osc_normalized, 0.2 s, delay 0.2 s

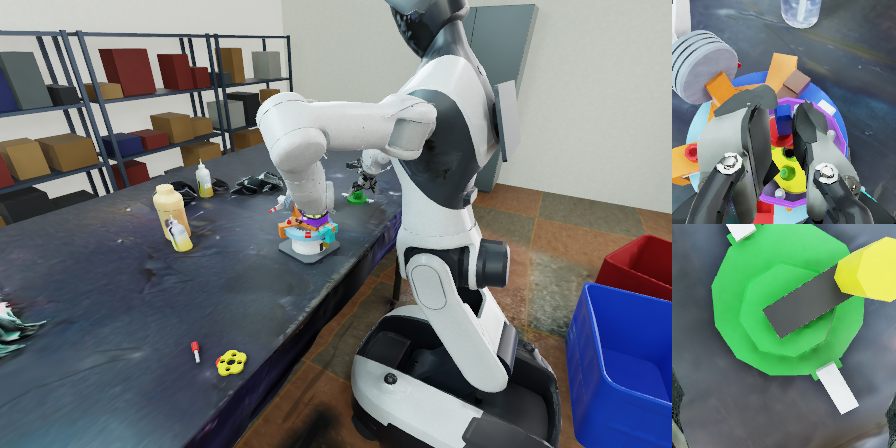R 410 -347 48, 43 -25 -87, -51 -86 0, 120. L 347 124 224, 55 -74 -39, -80 -60 0, 9. Camera -279 985 684, 46 -75 -47, -85 -53 0

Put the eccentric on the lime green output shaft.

[0.000, 0.000, 0.000, 0.000, 0.000, 0.000, -1.00, -0.003, 0.000, -0.035, 0.000, 0.000, 0.000, 1.00]
